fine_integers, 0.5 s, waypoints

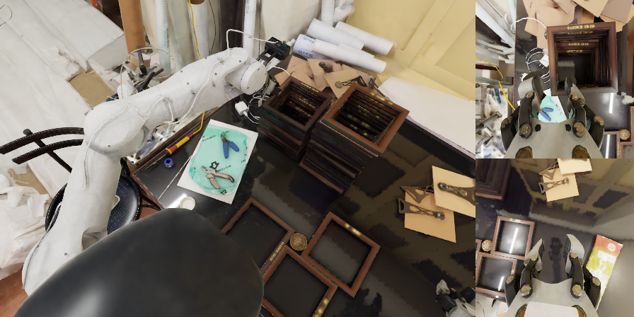R 451 -436 190, 70 9 -71, 13 -99 0, 38. L 702 202 218, 67 -5 -74, -7 -100 0, 39. Camera 148 -67 836, 39 29 -87, 59 -80 0
45054,-43645,19024,-28516,-1790,-11744,3836,70193,20197,21785,29047,-1018,11152,3946

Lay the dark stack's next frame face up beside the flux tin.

45051,-43635,18996,-28514,-1775,-11766,4008,71230,20813,21803,29246,-238,11227,3960
